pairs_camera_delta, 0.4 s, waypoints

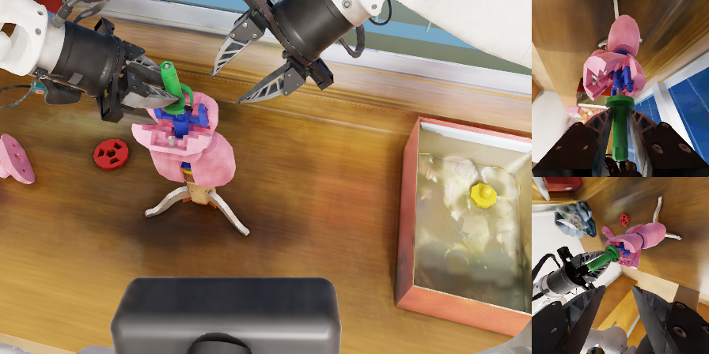R -41 -114 594, -75 48 46, 65 63 41, 45. L -127 -116 661, 70 17 69, -22 -87 45, 19. Camera 854, -1 -49 -87

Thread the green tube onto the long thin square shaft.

R: position x=+0 y=+0 z=+0 grip=+1 | L: position x=+0 y=+6 z=+10 rotation rx=-0.1 ry=+0.0 rz=+0.0 grip=-19
